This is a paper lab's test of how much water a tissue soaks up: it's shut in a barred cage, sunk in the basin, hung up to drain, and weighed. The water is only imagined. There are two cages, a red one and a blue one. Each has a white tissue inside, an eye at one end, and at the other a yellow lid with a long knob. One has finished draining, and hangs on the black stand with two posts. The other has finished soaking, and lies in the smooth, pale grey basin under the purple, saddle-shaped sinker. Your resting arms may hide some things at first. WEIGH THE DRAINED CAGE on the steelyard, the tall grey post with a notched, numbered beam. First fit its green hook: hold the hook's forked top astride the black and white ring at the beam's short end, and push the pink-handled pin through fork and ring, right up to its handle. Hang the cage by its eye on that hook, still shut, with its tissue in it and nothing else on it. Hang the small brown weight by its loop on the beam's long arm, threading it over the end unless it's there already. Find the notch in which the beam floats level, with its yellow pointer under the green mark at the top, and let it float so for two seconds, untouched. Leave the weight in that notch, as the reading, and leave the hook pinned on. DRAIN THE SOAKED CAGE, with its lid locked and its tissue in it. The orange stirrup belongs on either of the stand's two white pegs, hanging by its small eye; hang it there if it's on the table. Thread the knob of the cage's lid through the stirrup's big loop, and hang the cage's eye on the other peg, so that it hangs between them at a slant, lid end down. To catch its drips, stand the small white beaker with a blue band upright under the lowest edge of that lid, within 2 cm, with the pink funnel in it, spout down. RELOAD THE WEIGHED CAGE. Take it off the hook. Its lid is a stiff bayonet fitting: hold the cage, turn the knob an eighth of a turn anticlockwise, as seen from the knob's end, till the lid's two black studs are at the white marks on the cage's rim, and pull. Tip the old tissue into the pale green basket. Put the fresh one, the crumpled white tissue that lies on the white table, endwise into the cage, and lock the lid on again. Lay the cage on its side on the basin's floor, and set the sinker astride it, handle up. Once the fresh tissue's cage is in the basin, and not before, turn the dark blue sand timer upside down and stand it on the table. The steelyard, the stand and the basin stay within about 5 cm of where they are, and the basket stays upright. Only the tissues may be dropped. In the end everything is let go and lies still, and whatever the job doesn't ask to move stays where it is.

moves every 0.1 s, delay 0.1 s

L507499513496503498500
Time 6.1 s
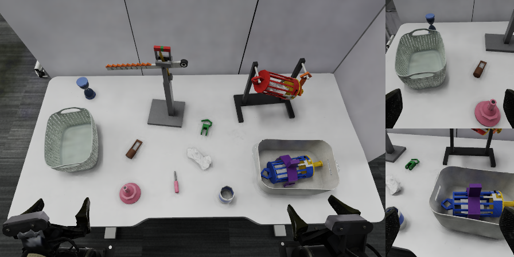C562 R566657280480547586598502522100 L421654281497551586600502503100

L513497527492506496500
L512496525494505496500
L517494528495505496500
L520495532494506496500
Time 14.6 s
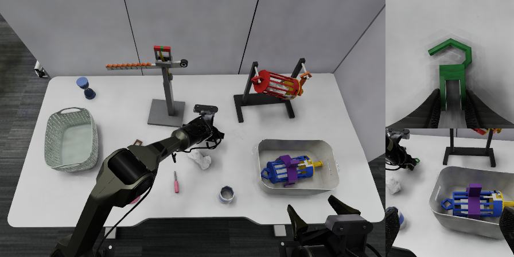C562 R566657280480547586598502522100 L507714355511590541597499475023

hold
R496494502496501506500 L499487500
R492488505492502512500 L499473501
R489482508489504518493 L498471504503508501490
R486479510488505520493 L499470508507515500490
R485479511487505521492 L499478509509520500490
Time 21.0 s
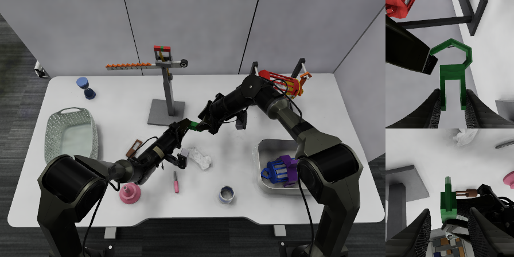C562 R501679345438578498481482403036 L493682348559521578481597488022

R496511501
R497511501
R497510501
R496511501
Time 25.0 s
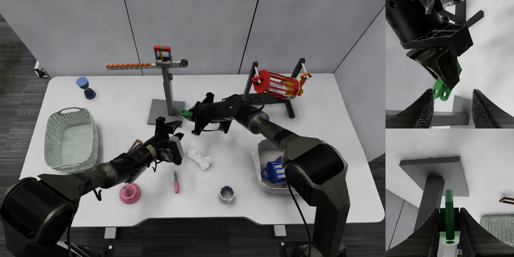C562 R493687362444571543462524411017 L487680342556545570515577438037

R503477525525510498490 L499503501479491490500
R505474523525510498490 L500505499479490491500
R507472522526509497490 L500506497479489491500
R510469519526509496490 L502508494479489492500
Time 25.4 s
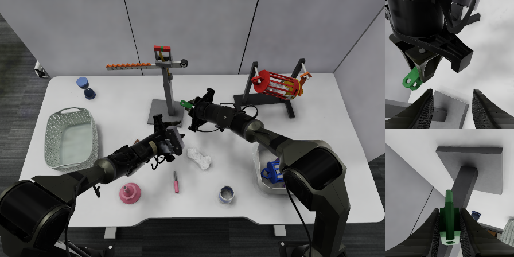C562 R494684368451561563455544422017 L487681342554554565529561426037

R511467516526509496490 L503509492480489492500
R512464513526509496490 L504510490480488493500
R512462511526509495490 L505511489481487493500
R513460508526509495490 L505513487481486494500
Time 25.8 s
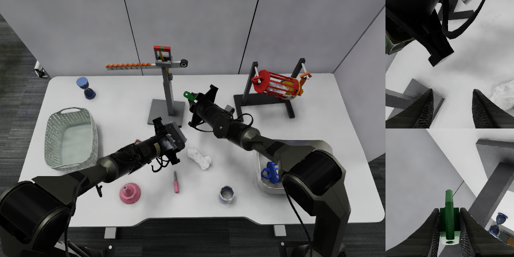C562 R497676372462542582450565443017 L488685337550564558546537419037

R515459505526510495490 L505514485481485495500
R517458501526511495490 L504516483481483496500
R518456499525511495490 L503517482482483497500
R518455495525511495490 L502518480483482498500
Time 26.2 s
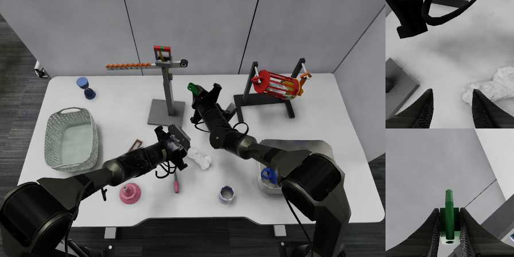C562 R502666373474522594449580467017 L490690331544573552561519423037

R519454492525511496490 L501518479483480498500
R519453488525511496490 L499518479484479499500
R520453485525511495490 L498517479485479500500
R507459492520509496490 L496517479487479501500
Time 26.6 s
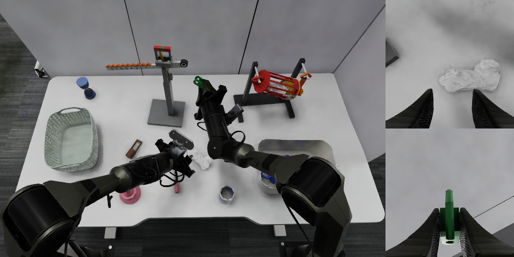C562 R507655370485499599451587493017 L491694323536580548577504436037

R495466499515506497490 L495517478487478502500
R493476502509503499490 L493517477487476502500
R495485502506502499490 L492516477489477503500
R499491501504501500490 L491514477490476503500
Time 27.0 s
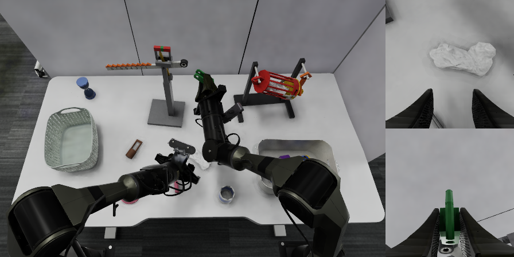C562 R505650370488492599453588502017 L491698316526586545588498453037

R499491501503501500490 L490513477491475503500
R499491501503501500490 L488511477492474503500
R499491501503500500490 L487510478493475504500
R500492500 L489508485496482503500
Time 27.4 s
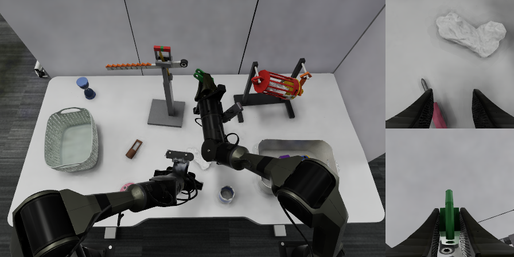C562 R506649370489490599452588503017 L488700307512590542598495480037

R500495500 L490506487497484503500
R499496500 L490505488498484504500
R499496500 L489506488498485504500
R499497500 L490505491499488504500
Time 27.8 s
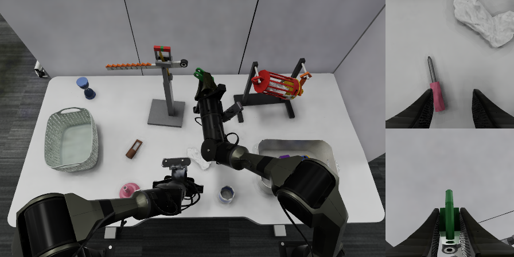C562 R505649370489490599452588504017 L487701303505591541600496496037

L491504493499490504500
L491504493500490504500
L491504493500490504500
L491503493500490503500
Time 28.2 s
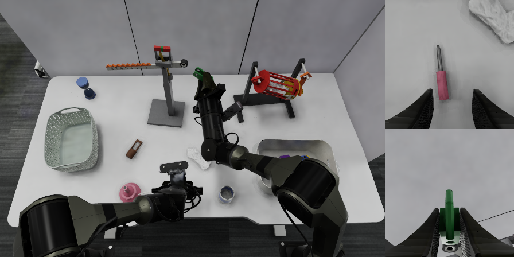C562 R505649370489489599453588504017 L485701300501591541600497505037

L490503493500490504500
L492503495500492504500
L493503498500495503500
L495503500500497503500
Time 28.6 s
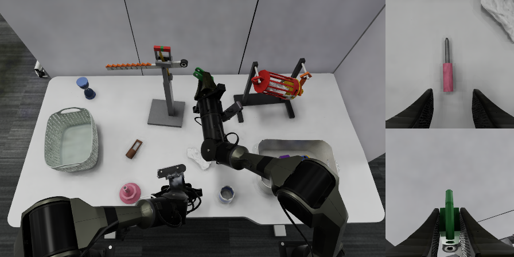C562 R505649370489489599453588504017 L484701299497591541599498511037

L495502500500498503500
L495502501500498503500
L495503501500498503500
L496502501
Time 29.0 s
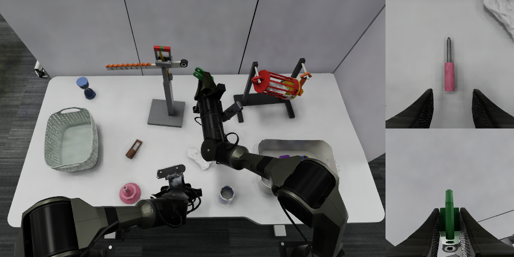C562 R505649370489489599453588504017 L483702299496591541599499513037

L498501500
hold
hold
hold
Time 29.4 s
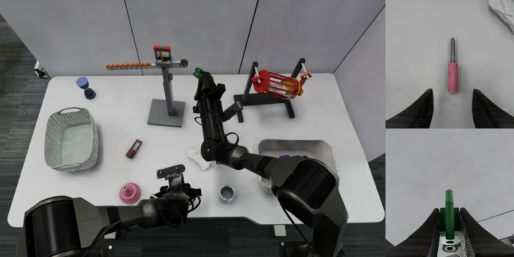C562 R505649370489489599453588504017 L483702299494591541599500513037

hold
L500509504
L500516507
L501514507
L501514508
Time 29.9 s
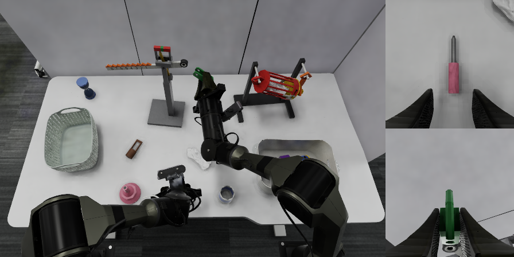C562 R505649370489489599453588504017 L483705299493591541599501515037

L500514508
L499514508
L498511505
L498509504
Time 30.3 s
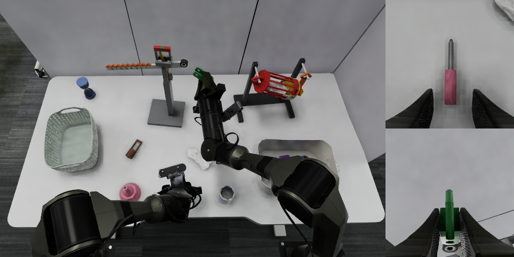C562 R505649370489489599453588504017 L483709302494591541599500515037

L497510504
L497511504
L497511504
L497509503
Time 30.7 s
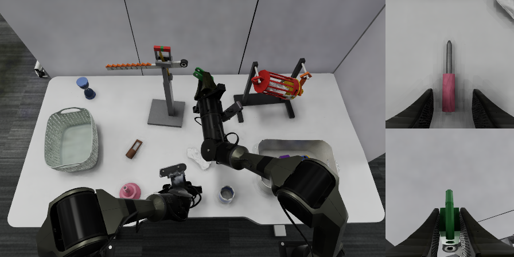C562 R505649370489489599453588504017 L484711303494591541599500514037

L496507502
L496505501
L497504500500501500495
L497503500500501500495
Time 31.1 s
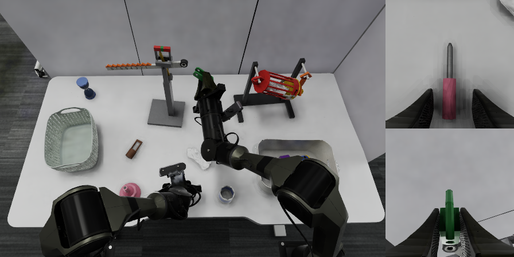C562 R505649370489489599453588504017 L483713304494591541599500515035

L497503500499501501492
L497503500499501501494
L498502500500501500470
L499501499500501500472
